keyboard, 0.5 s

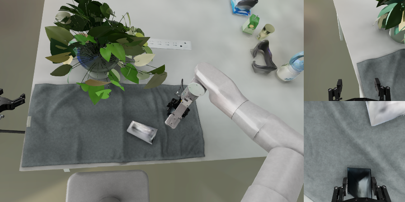R 266 837 298, -7 99 -10, -83 0 55, 50. L -359 741 288, 17 60 78, 98 -4 -18, 70. Camera 860, 17 91 37, 98 -19 0

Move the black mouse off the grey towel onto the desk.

R> d25 r49 s9 e14 x42 L> d66 f4 s12 k1 e14 j3
